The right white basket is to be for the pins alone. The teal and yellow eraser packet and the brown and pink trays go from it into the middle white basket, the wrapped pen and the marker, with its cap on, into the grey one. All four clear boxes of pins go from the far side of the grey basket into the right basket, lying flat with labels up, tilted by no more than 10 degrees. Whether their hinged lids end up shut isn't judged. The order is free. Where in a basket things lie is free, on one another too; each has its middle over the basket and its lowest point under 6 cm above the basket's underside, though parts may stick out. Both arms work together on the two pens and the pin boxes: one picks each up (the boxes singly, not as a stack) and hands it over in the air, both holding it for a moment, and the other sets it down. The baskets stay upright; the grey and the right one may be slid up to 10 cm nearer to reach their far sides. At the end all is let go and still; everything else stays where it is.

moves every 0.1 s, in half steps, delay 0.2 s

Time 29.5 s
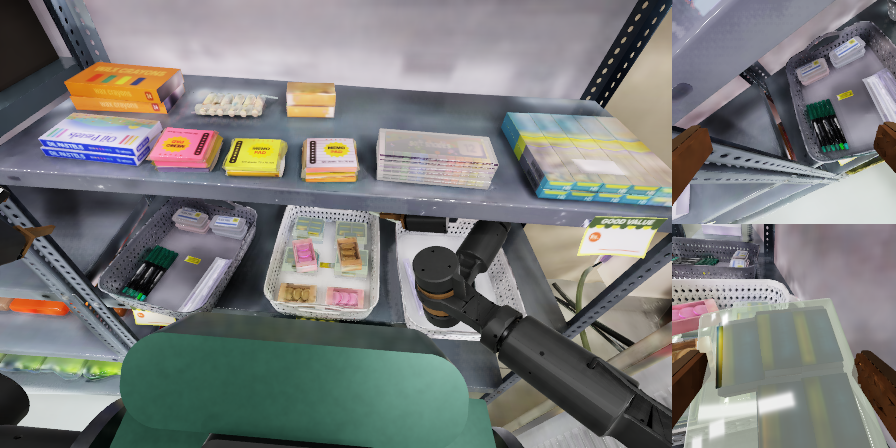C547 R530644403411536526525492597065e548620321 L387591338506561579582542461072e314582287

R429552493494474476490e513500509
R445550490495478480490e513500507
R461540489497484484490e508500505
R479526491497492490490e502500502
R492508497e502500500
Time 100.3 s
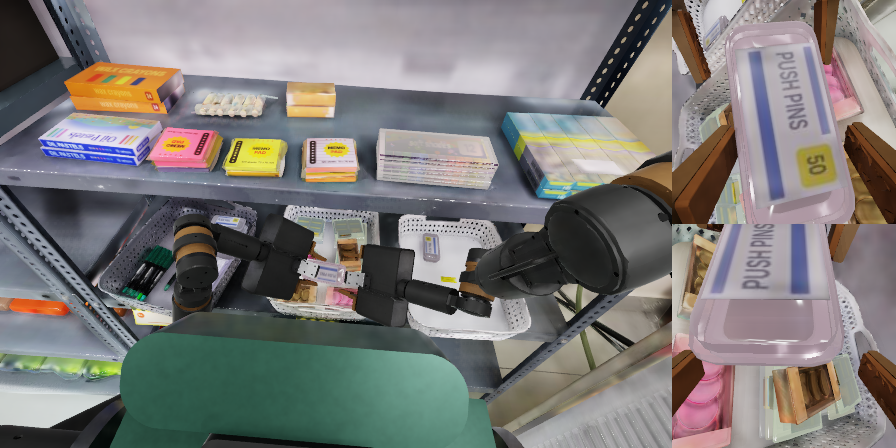C547 R508648353436552557512434574071e548537285 L496644351563573527468556424046e436666314

R492494495
R483488487
R479484484
R477482482
R485490489500500502460
R496496498500500502460
R500500500500500500468
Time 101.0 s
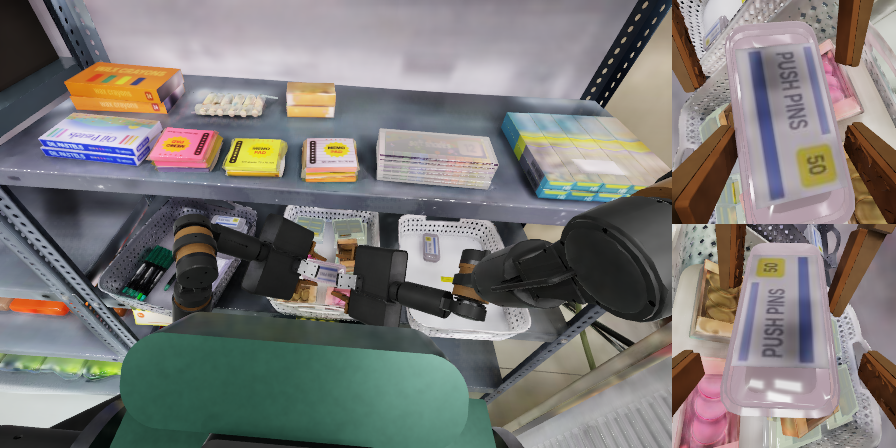C547 R503644350436551557511433573056e547535280 L496644351563573527468556424046e436666314

R500500500500500500479
R500500500500500500486
R500500500500500500486
R500500500500500500486
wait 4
L500500500500500500527
L500500500500500500527
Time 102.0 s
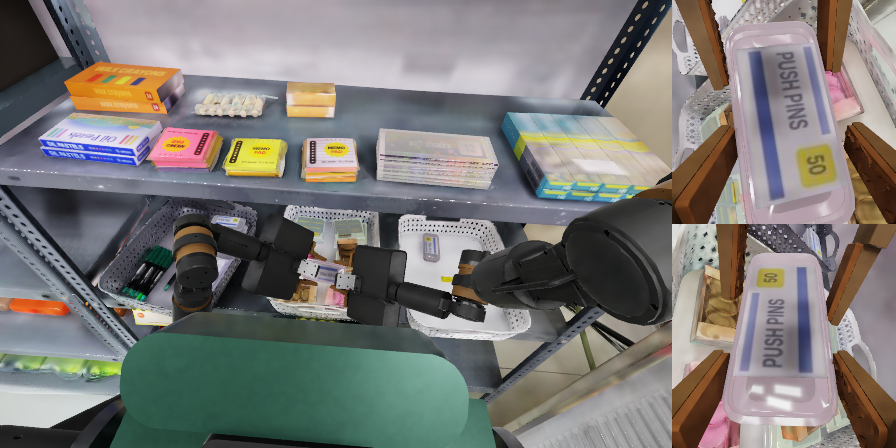C547 R503644350436551557511433574044e547535280 L496644351563573527468556424046e436666314

L500500500500500498519
L500500500500500498508
hold
hold
hold
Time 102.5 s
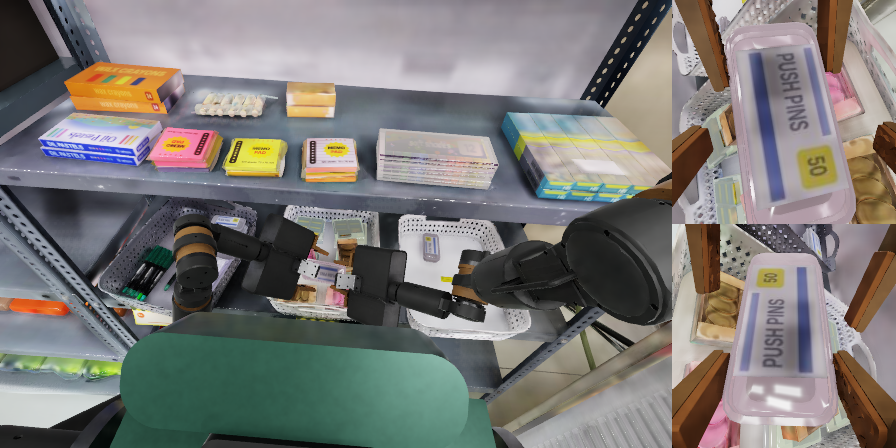C547 R503644350436551557511433574044e547535280 L496644351563572527468556424072e436665314

L496492494
L491482489
L489474487
L489472487
L495482492
L500494498
hold
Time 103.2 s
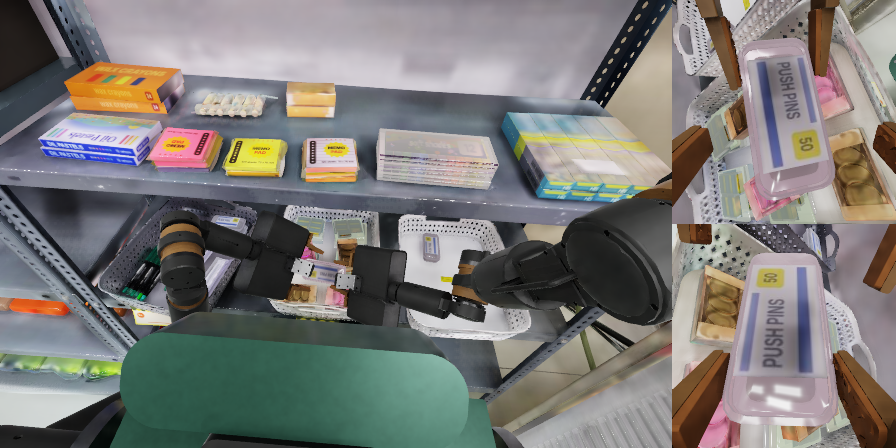C547 R503644350436551557511433574044e548535280 L493639348563573527468556424072e438663315

hold
R509500509498506502490e504500504
R529498534493522509490e511500515
R559500564485542519490e522502528
R591502586482558527490e531504542
R623510595478570532490e538506547
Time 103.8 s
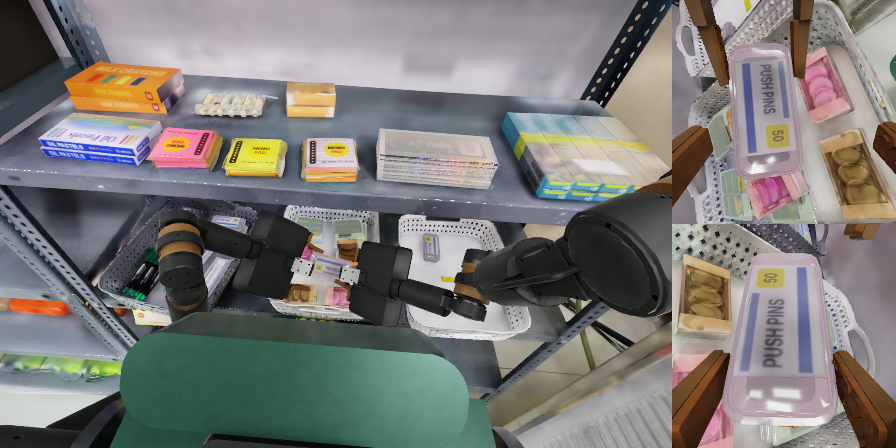C547 R510644357442551564529439574044e550536284 L493639348563572527468556424072e438663316

R649522593477580536490e542510553
R666532580479584538490e546512557
R681542563479586540490e550516556
R680548543481582538490e548518553
R664548522486574533490e544520547
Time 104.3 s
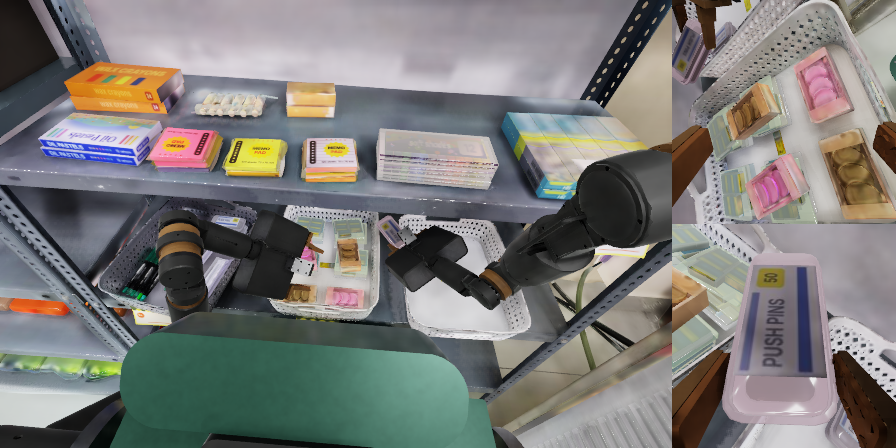C547 R557652381488554583594478528044e562539298 L493639348563572527468556424072e438663316

R639544506492564527490e537518539
R606536496493550521490e528516528
R562522493495528512490e517508515
R522508498498508504490e506502506
hold
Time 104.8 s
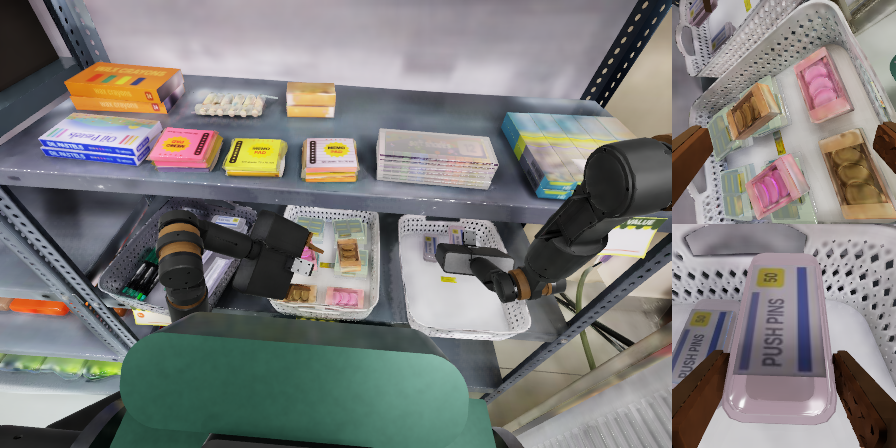C547 R585661383514561578599498484044e569542306 L493639348563572527468556424072e438663316

hold
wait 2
R500508502
R502516504502500498490
R502520506504502498490
R500522506
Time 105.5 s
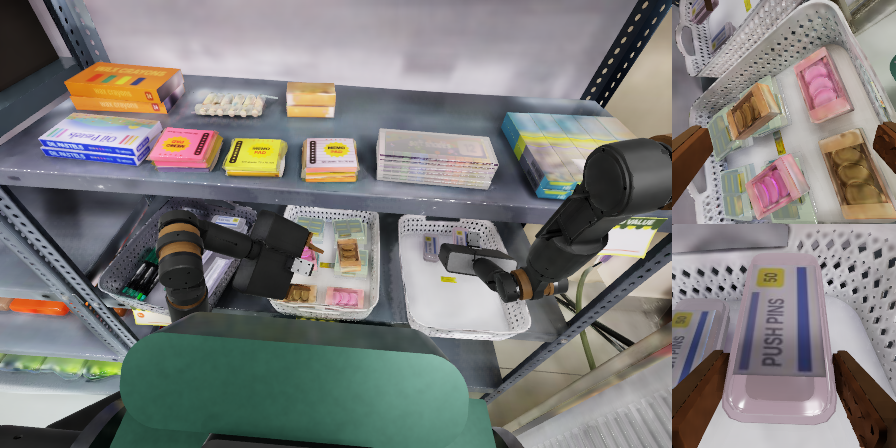C547 R586663383514560579599498483044e570544308 L493639348563572527468556424072e438663316

R500524504
R500522504
R500522504502500500490
R500522506
R502518504
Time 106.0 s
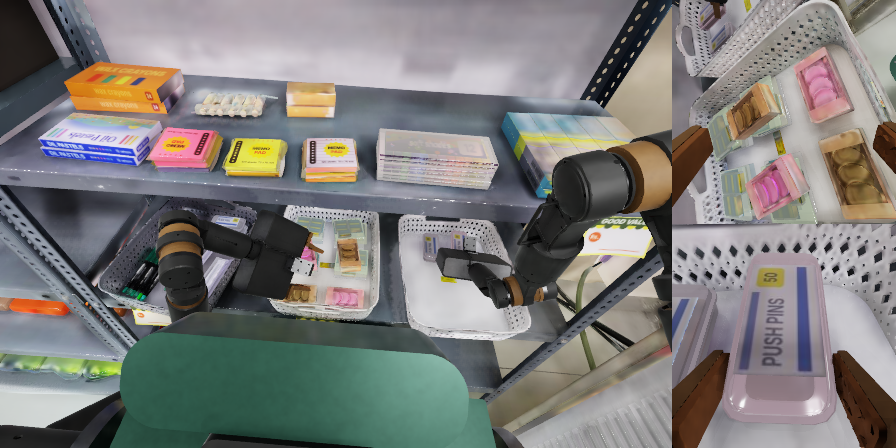C547 R586668385515558580598498483044e567550312 L493639348563572527468556424072e438663316

R502512502
R500506500500500500516
R500502500500500500516
R500500500500500500510
hold
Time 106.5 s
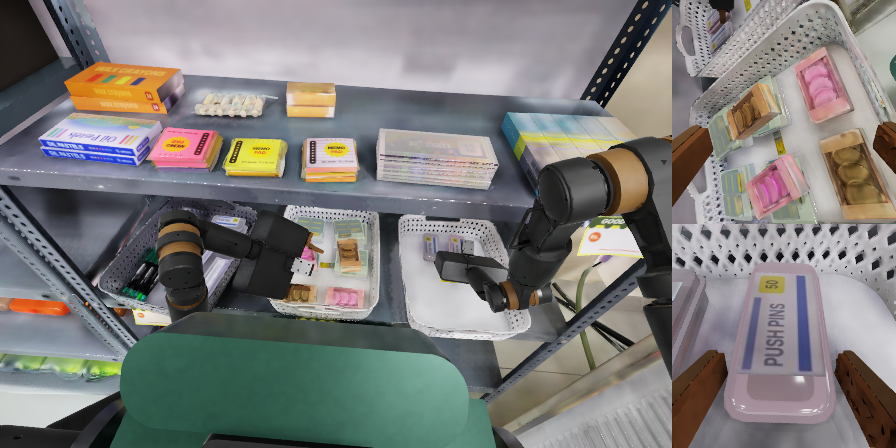C547 R586671386515558580598498483059e567553314 L493639348563572527468556424072e438663316

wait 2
R498486498
R498472496
R494456498502498500512
R490446499502498502512
R488446503502498502505
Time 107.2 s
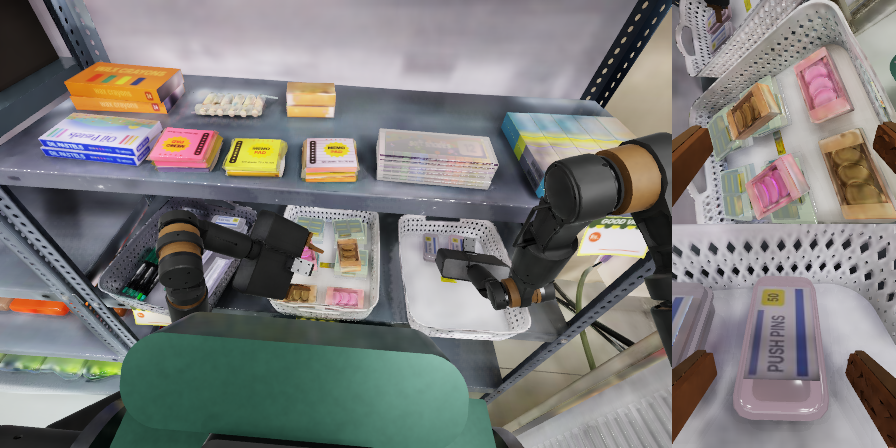C547 R586666385515558580598498483066e567549311 L493639348563572527468556424072e438663316

R488450503
R494472502
R498492502
hold
hold
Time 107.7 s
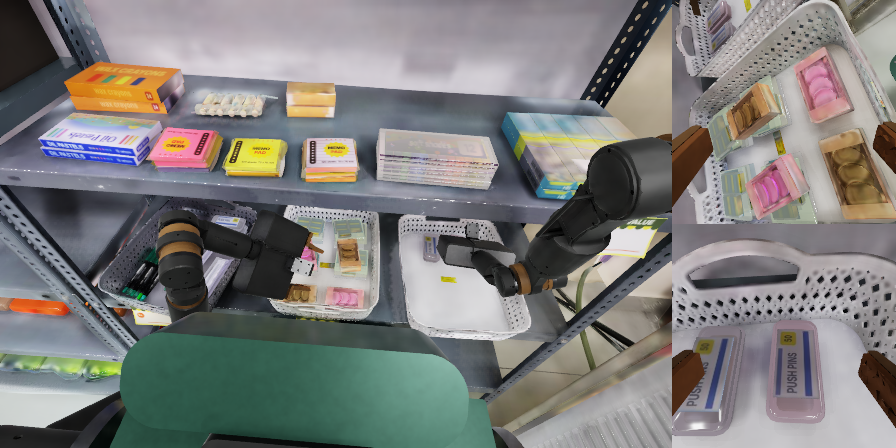C547 R584656386514557581599499484071e568541304 L493639348563572527468556424072e436664315

L489504511498496494500e486510501
L457512539492486478500e444538500
L411520567487474461500e393570492
L371518576489466453500e360584474
L350510563495464456500e353576459
L359502544500466466500e368558454
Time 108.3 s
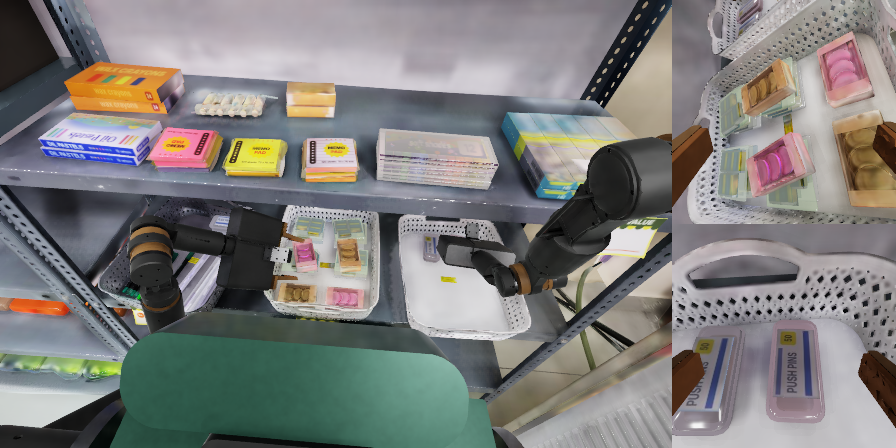C547 R584656386514557581599499484071e568541304 L473640361577552537502556417072e419674312

L404500525501478480500e415532466
L460502507500492494500e467512486
L492502503
hold
hold
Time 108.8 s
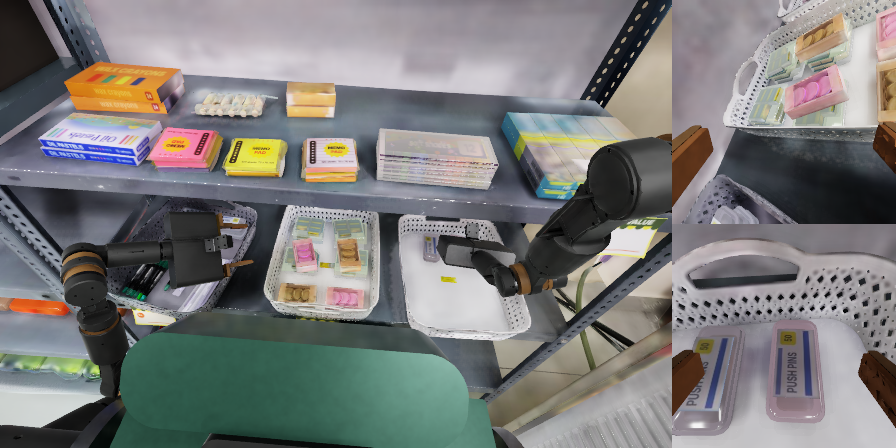C547 R584656386514557581599499484071e568541304 L456640366577542547520555419072e399683307

hold
L497504510496498500500e492498507
L489518539486494501500e475490518
L475532574476488502500e452480534
L455540604468482502500e435470543
L434542617464474499500e427462545
L418538618464470495500e425458540
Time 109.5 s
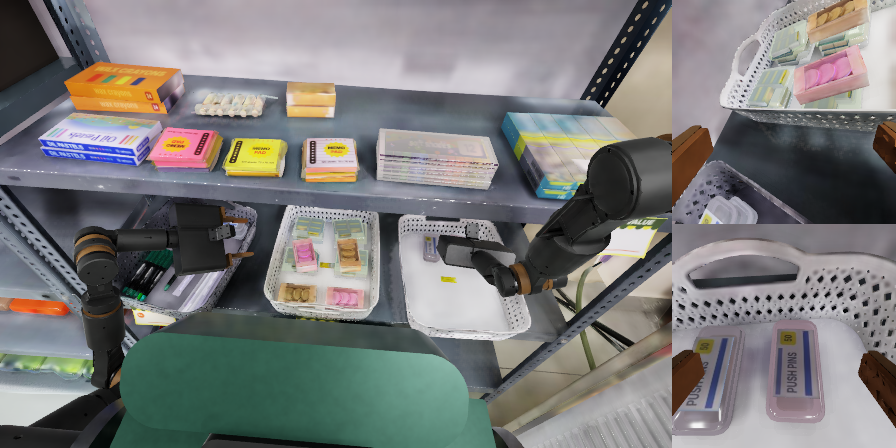C547 R584656386514557581599499484071e568541304 L452647380573551545527540412072e391679312

L412534609468470494500e430458535
L418522586475474494500e444464526
L446510552486482495500e465476517
L477504520494494498500e486490507
L496500502
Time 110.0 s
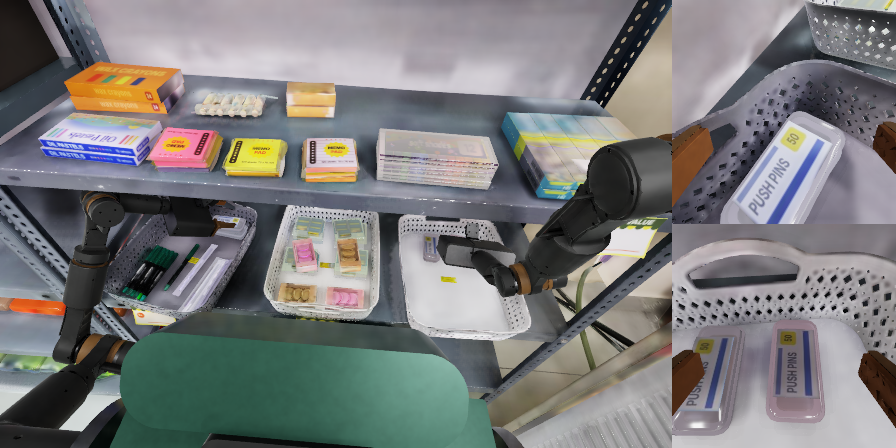C547 R584656386514557581599499484071e568541304 L432655405565559548550514415072e376671320

hold
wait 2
L498510498495500514500
L498520496490500527500
L498518498492500525500
L500520498494500523500
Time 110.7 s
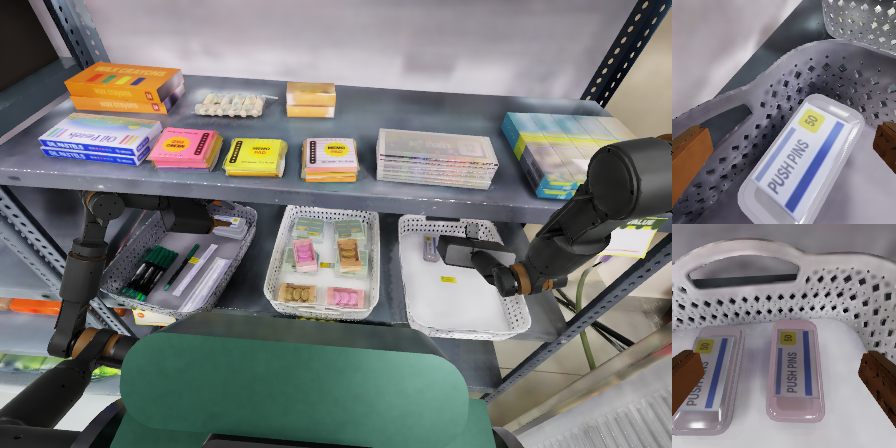C547 R584656386514557581599499484071e568541304 L432657404559567544548515414072e374668323

L500522498495500516500
L500520500497502512500
L500518500497502508500
L500516500
L500512500
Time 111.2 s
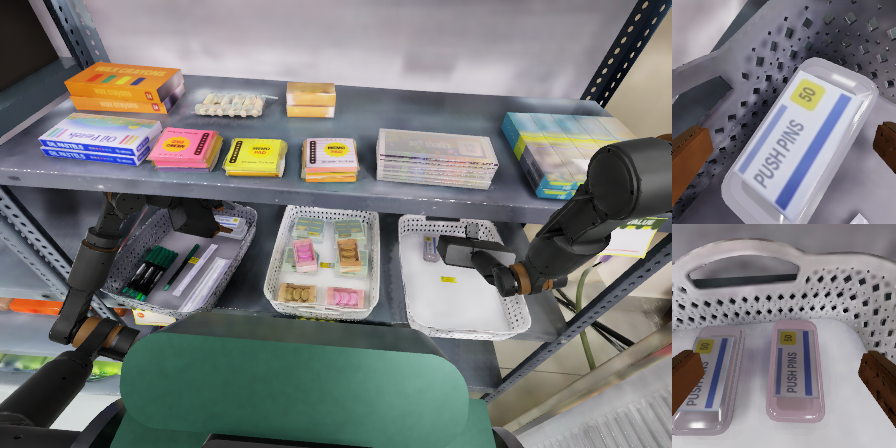C547 R584656386514557581599499484071e568541304 L431662404549577541545518413072e375664326

L500510500
L500504500500500500460
L500502500500500502460
L500500500500500502468
L500500500500500500479
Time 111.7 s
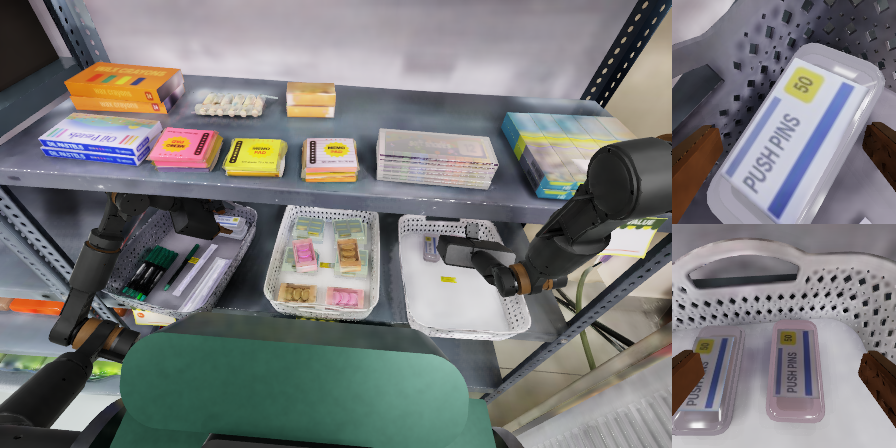C547 R584656386514557581599499484071e568541304 L431664404548577541545518413048e375664326

L500500500500500498485
L500500500500500500485
L500500500500500500486
L500496498
L498490498
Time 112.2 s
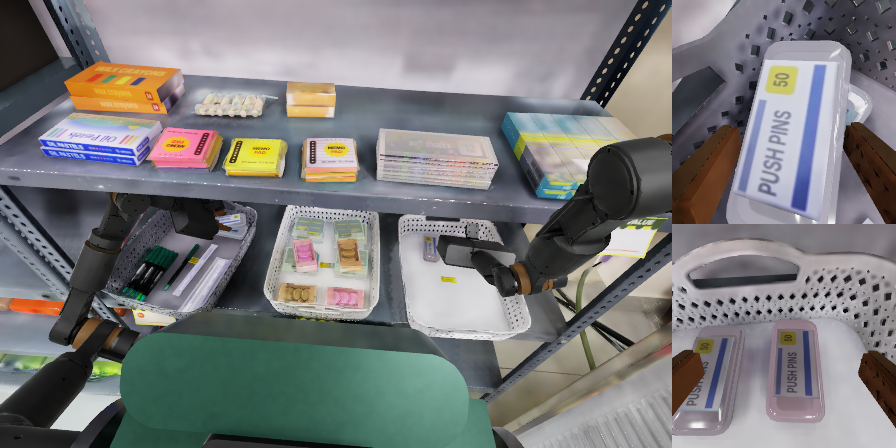C547 R584656386514557581599499484071e568541304 L431664404548577541545519413045e375664326

L500482496502496496490
L502474494504494494490
L503470492505490490490
L505466492509488485490
L507466489511486483490
L507464487511484481490
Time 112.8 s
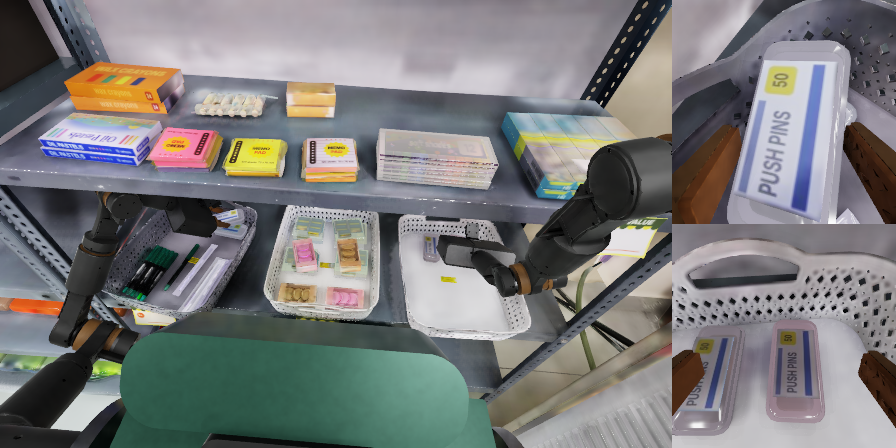C547 R584656386514557581599499484071e568541304 L432657403551572548553518417045e376666324

L509464485512484479490
L509466485512484479490
L509472487511484481490
L509472489513484481490
L507478489511488485490
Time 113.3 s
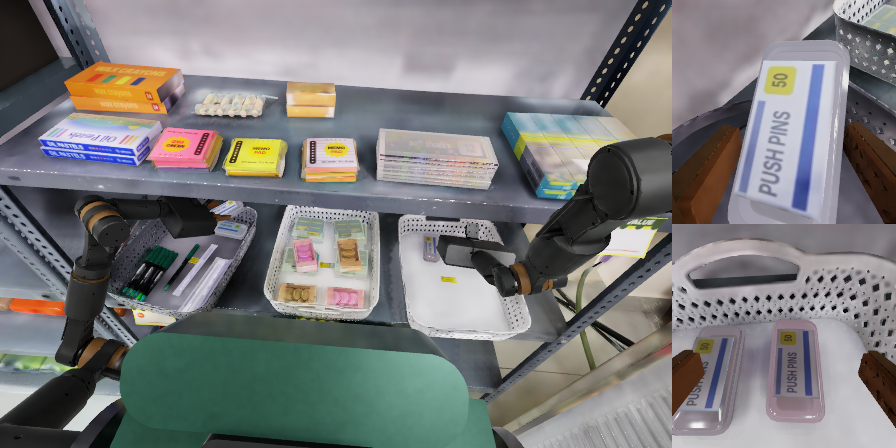C547 R584656386514557581599499484071e568541304 L434647400554555564569516429044e378673317

L505484492507490489490
L504492496504494494490
L504500498
hold
hold
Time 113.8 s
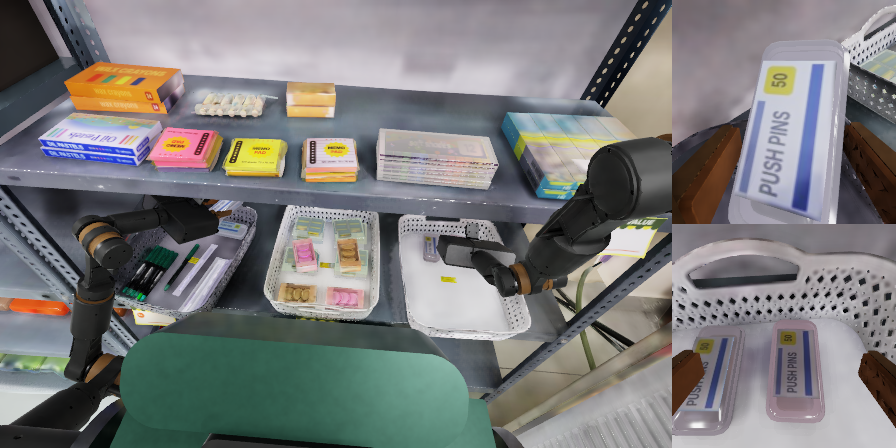C547 R584656386514557581599499484071e568541304 L435643398553546571575513436044e382678313

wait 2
L510500495502504504490e504500502
L537504481505514510490e520500505
L572506465507526518490e541500507
L599506449512536525490e559498512
L617502431516544529490e575496511
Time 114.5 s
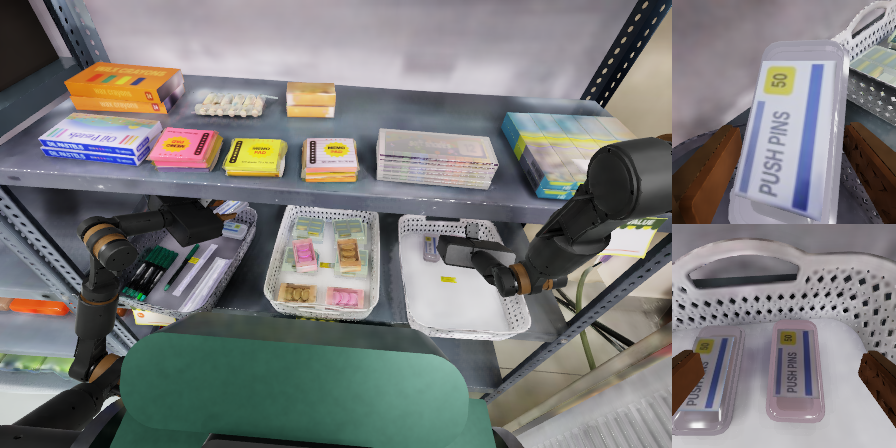C547 R584656386514557581599499484071e568541304 L442645394556549567567521429044e388678313

L626496417520550531490e585494508
L627492406526554530490e588490504
L623486401530558530490e590486501
L607484402528554530490e586482500
L591480407528548524490e578480496
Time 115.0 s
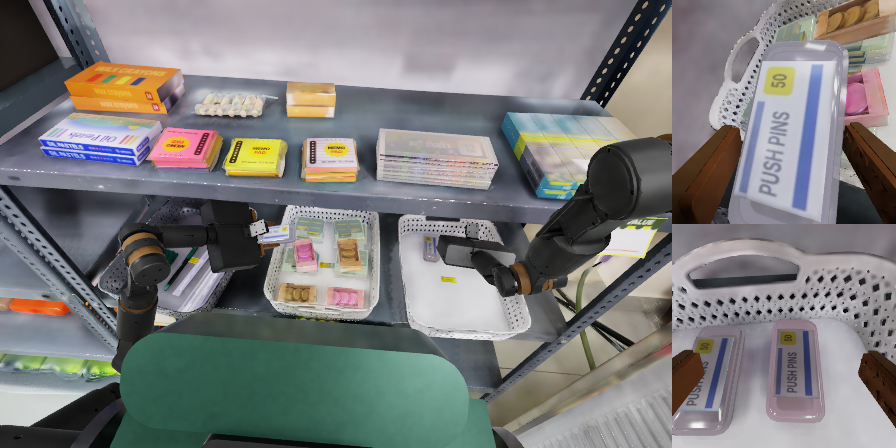C547 R584656386514557581599499484071e568541304 L478644369569556546510554417044e409676314

L572482418527542518490e564486491
L552486438521532512490e548488492
L529490462511518507490e530490496
L511496487504506504490e512496499
hold
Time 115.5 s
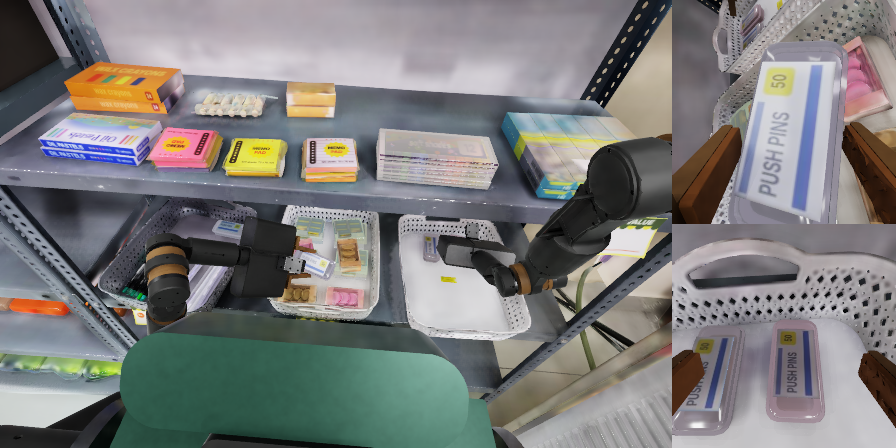C547 R584656386514557581599499484071e568541304 L492640352573559535479567429044e423673313

hold
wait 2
R474496498500490498500e494498494
R403486489499466488500e480486475
R328474473498438476500e464474452
R275466444498418468500e453468431
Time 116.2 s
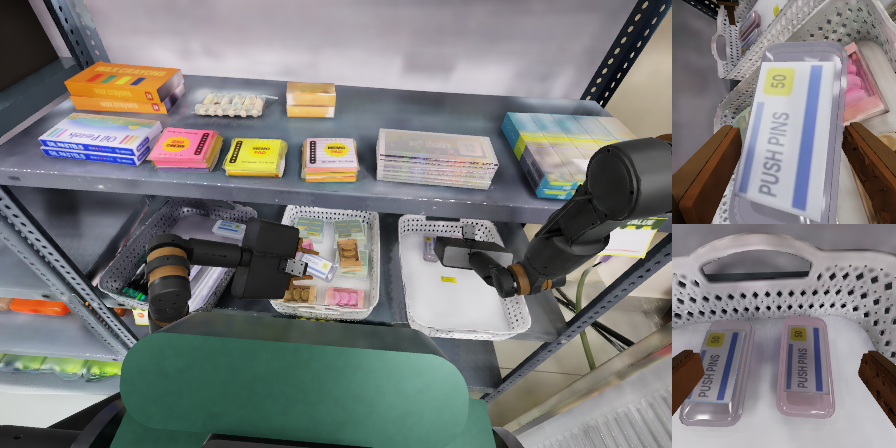C547 R574655384507557582600495496071e565539300 L493640352573559535478568430044e424673313

R257464414503406460500e448468420
R269470391511402455500e446474416
R309480384513412457500e452482421
R360490396513432465500e463488437
R423494435511458479500e477494462
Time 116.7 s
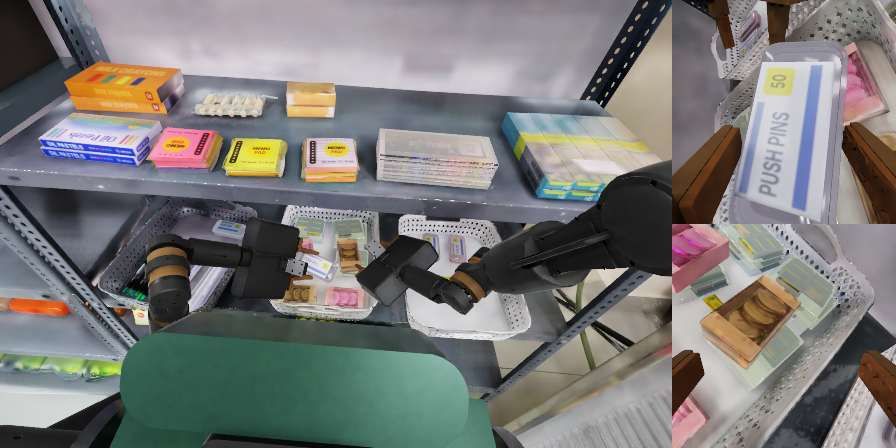C547 R515648360462561570560459569071e554533284 L493640352573559535478568430044e424673313

R474498476504486494500e493498486
R496500496
hold
hold
hold
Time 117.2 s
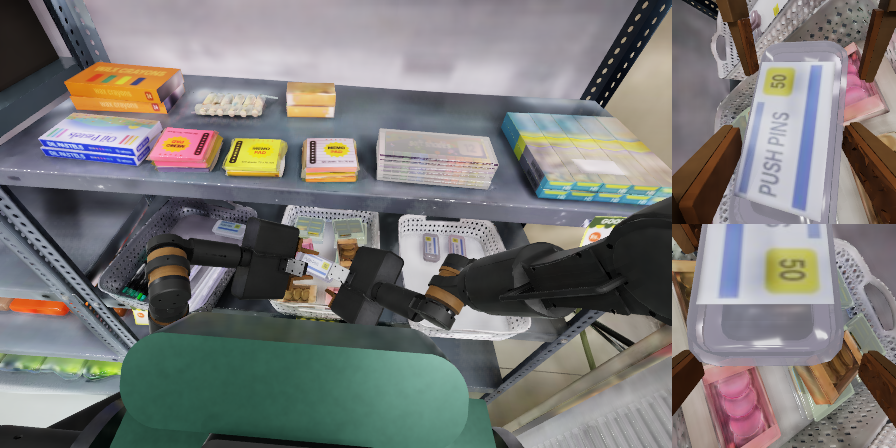C547 R504647352455561565543451576071e550531277 L493640352573559535478568430044e424673313

R492492499
R484486495
R478480496
R475478494500498498500
R486486497500498498460
R494494500500500502460
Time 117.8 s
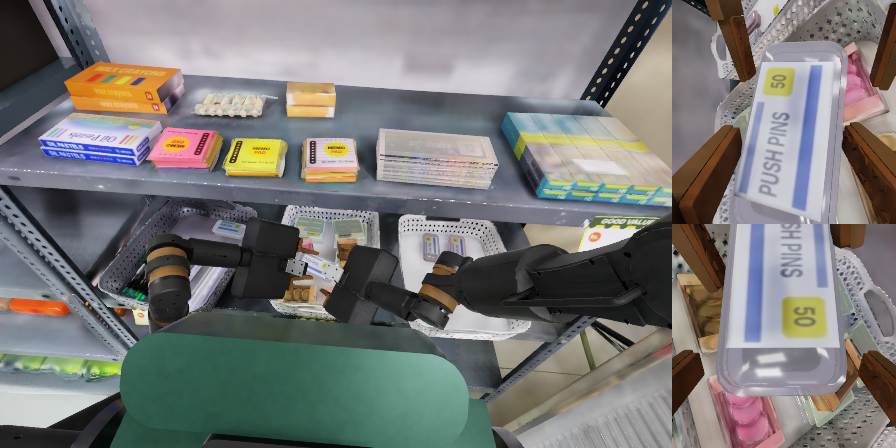C547 R500644350456562564542451576071e551530274 L493640352573559535478568430044e424673313

R500500500500500500468
R500500500500500500479
R500500500500500500486
R500500500500500500486
R500500500500500500486
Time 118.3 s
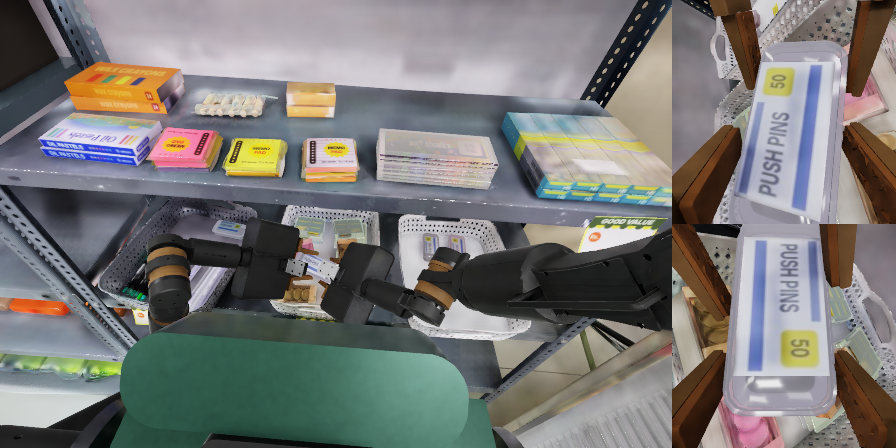C547 R499643350455562565542451576044e551530273 L493640352573559535478568430044e424673313

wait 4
L500500500500500500527
L500500500500500500527
L500500500500500500519
L500500500500500500508
hold
hold
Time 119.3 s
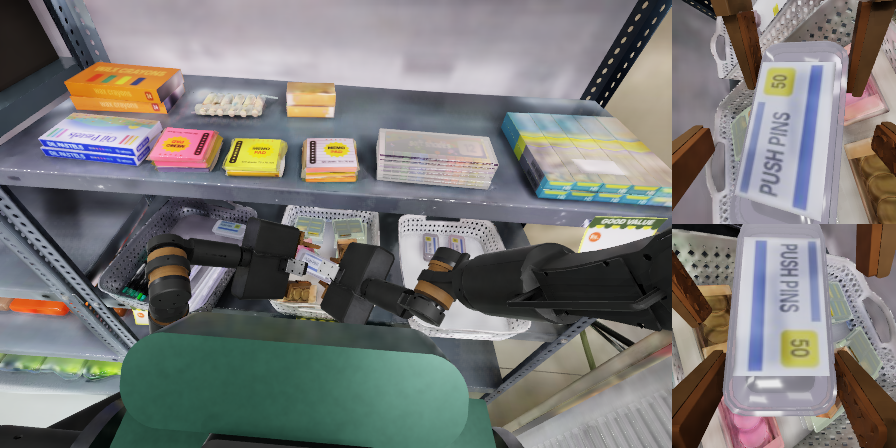C547 R499643350455562564542451576044e551530273 L493640352573559535478568430070e424672314

hold
L496492494
L491484487
L491478483
L489476483
L495484490
L500494498
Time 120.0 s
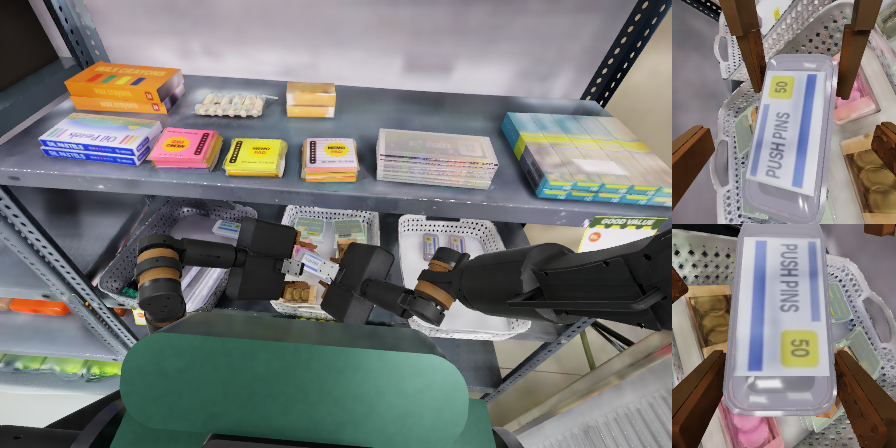C547 R499643350455562564542451576044e551530274 L490636349572559535478568430070e426671315

hold
hold
R538500519494516506490e517496511
R638508554478560526490e563486541
R748530568461602543490e616482572
R801564536451622548490e647490584
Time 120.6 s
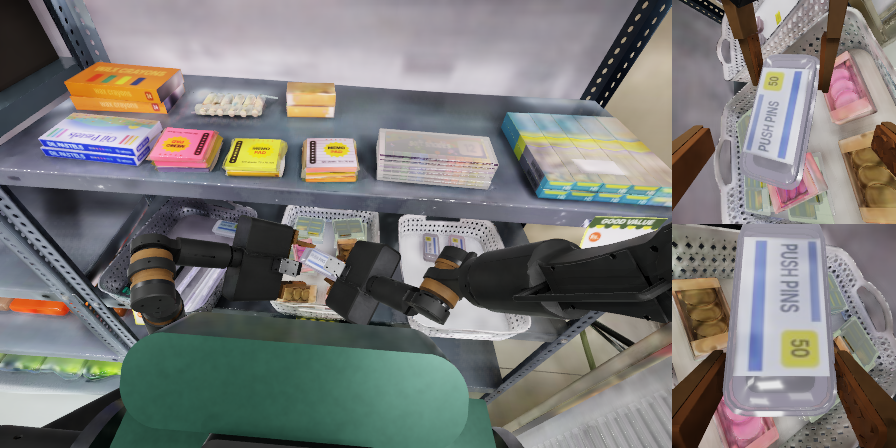C547 R513644356463563568561461569044e559529278 L490635349573559535479568430070e426670316

R772582488455616543490e640502572
R676564471472578528490e594508545
R565526483489528511490e537504517
R510504495
hold
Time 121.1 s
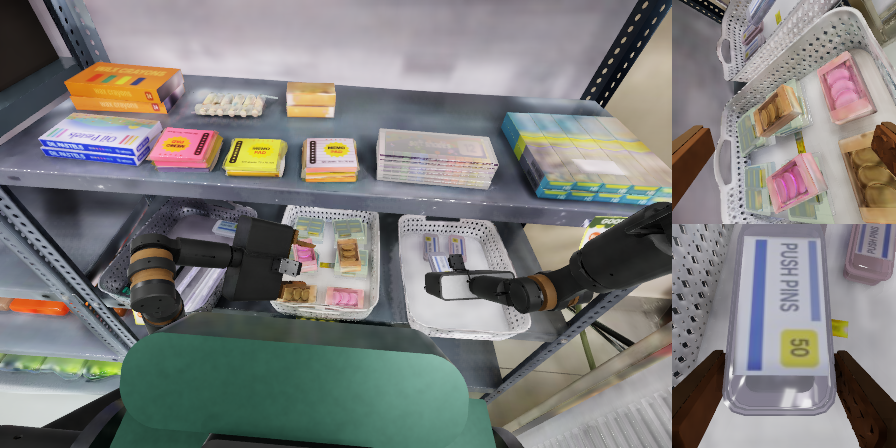C547 R569659357496579561600501505044e584528292 L490635349573559535479568430070e426670316

hold
hold
R500510502
R500520502498500498490
R500524500
R500522500498500500490
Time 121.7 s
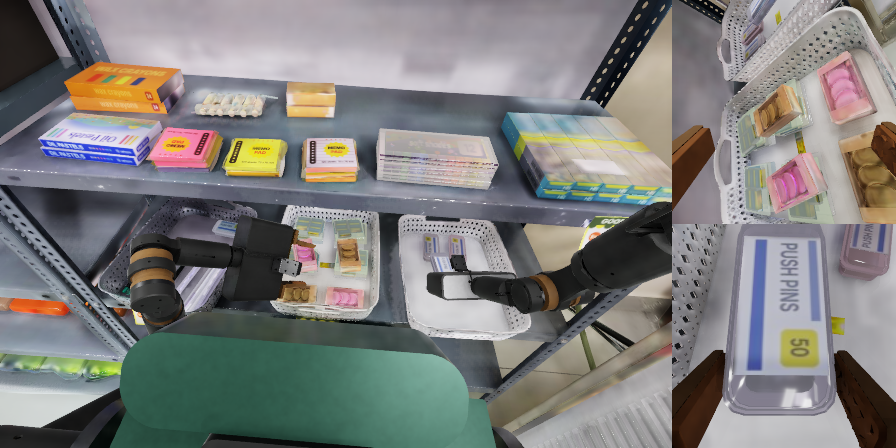C547 R568661357497579561600500506044e584529294 L490635349573559535479568430070e426670316

R502522500496500500490
R500522500
R500522500
R500522500496500500490
R500522502
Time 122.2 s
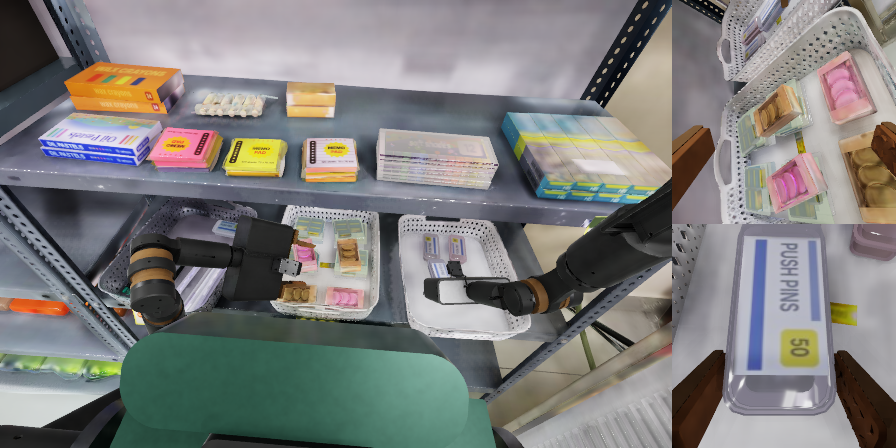C547 R568666357497580560600500505044e583533299 L490635349573559535479568430070e426670316

R500522502
R500518500
R500514498
R500508500498500498516
R500502500498500498516
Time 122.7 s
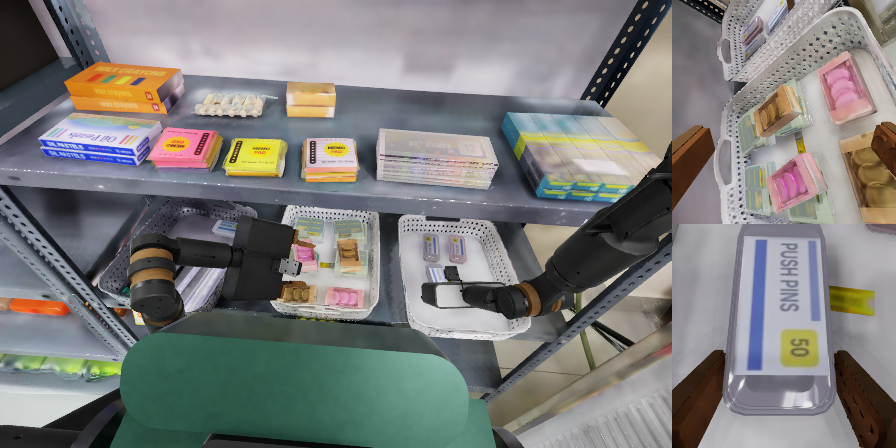C547 R568672358497581558600500505047e582536304 L490635349573559535479568430070e426670316

R500500500500498500510
hold
hold
hold
R498482496500498500512
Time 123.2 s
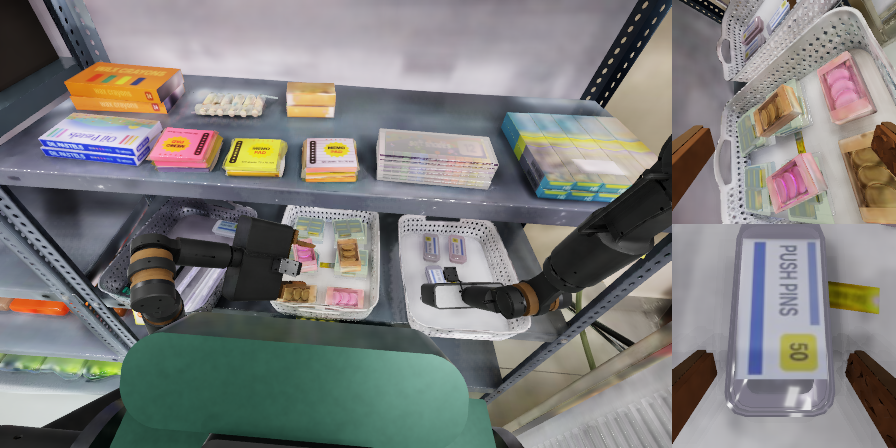C547 R568672358497582558600500506059e583536303 L490635349573559535479568430070e426670316

R496464494500498502512
R490452497498492504505
R482446499496486504500
R488466503498492504500
R498490504
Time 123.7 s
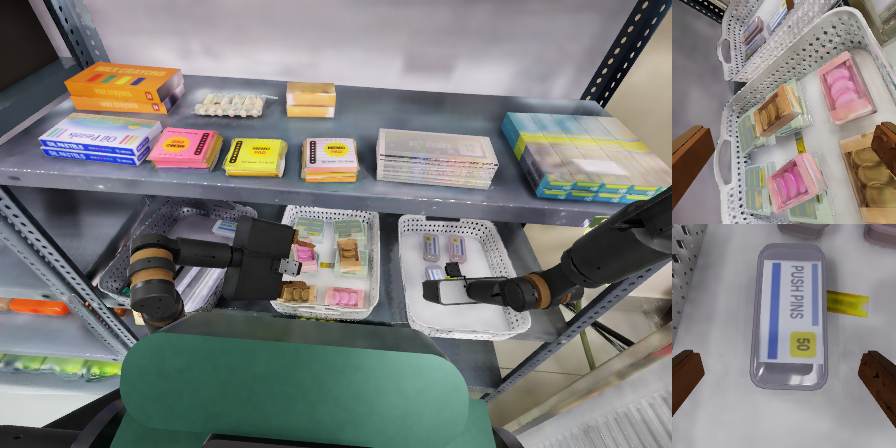C547 R566662357491583555599503512071e588531298 L490635349573559535479568430070e426670316

hold
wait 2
L486508521496494496500e482508501
L445526572485476489500e438522507
L391542626475458484500e390532508
L341550654472446478500e360534502
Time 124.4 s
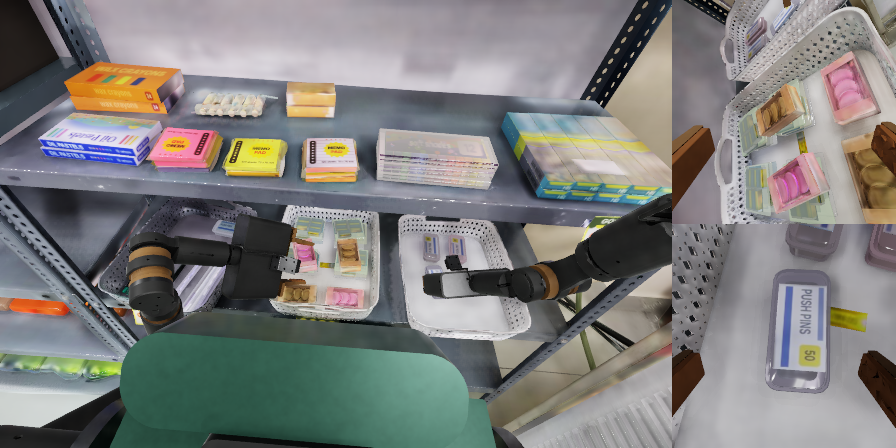C547 R566661357491583556599503512071e591529295 L486637355573557538487566426070e419671316

L313544652478442476500e349528491
L319530624484448479500e369518486
L375516571491466489500e417506490
L450506526496488496500e468500496
L490502505
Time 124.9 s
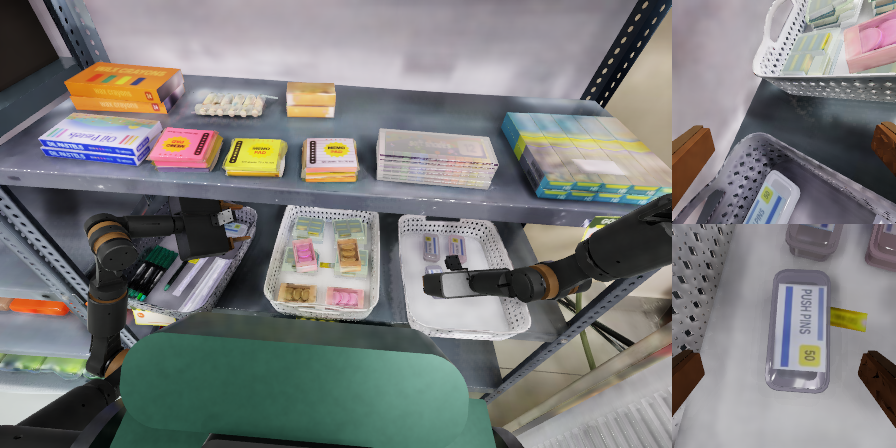C547 R566661357491583556599503512071e591529295 L444645389561552559535549420070e390678315

hold
hold
hold
L499510508494498502500e490494507
L490534531478496504500e470474526
L472554556462490505500e447454544
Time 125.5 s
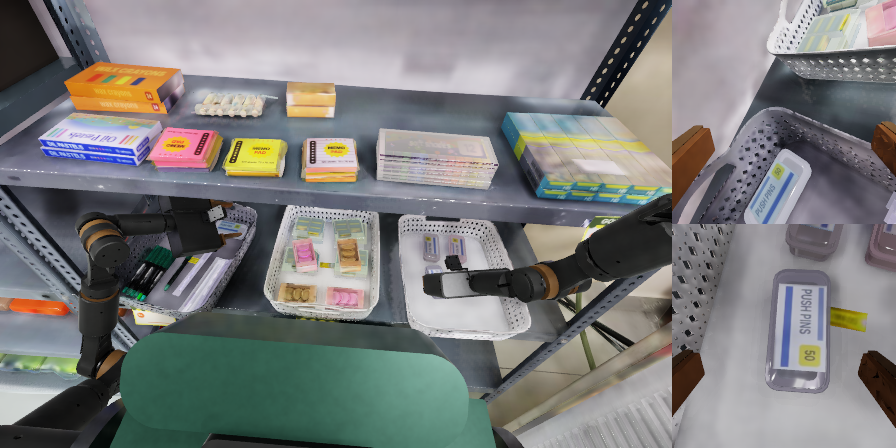C547 R566661357491583556599503512071e591529295 L443647390561554558536547419070e385675316

L449556566454482505500e437440549
L436546559458478503500e441442542
L451524540474484502500e462460525
L475508518490494501500e485482511
L494500502
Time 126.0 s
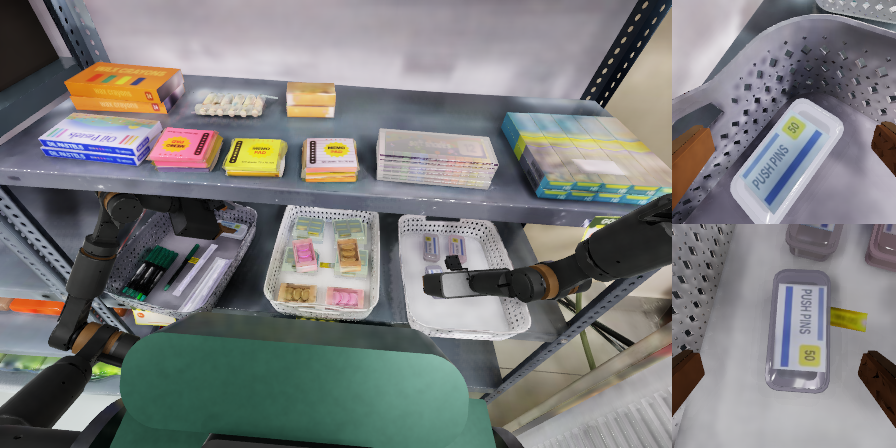C547 R566661357491583556599503512071e591529295 L432660404552574543547518413070e374666324

hold
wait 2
L502512502499504508500
L502522502495508514500
L502522502495508512500
L500522502497508510500
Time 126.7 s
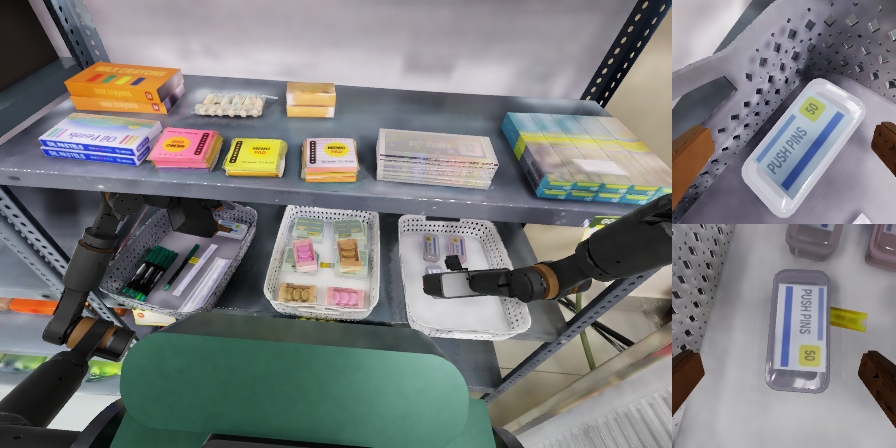C547 R566661357491583556599503512071e591529295 L431662405549577540544518412070e373663326

L500524500499506508500
L502524500498504506500
L500522500
L500518500500500502500
L500514500
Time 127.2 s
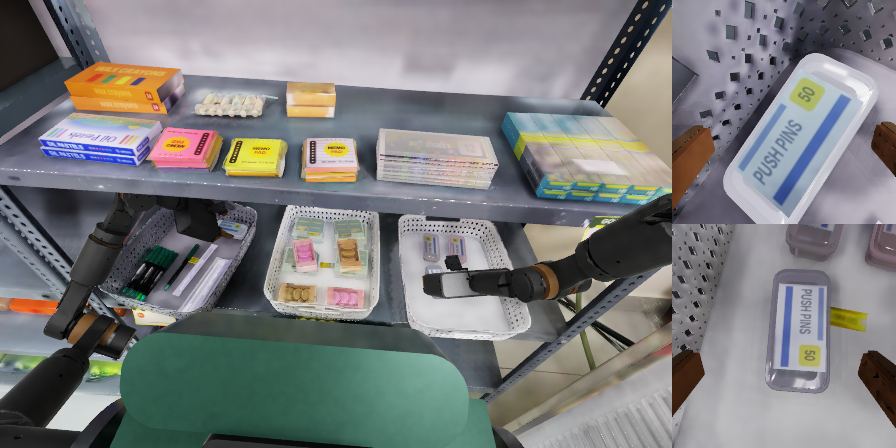C547 R566661357491583556599503512071e591529295 L432668405546581536538519409070e373662327

L500508500
L500504500500502502460
L500502500500502502460
L500500500500500500469
L500500500500500500481
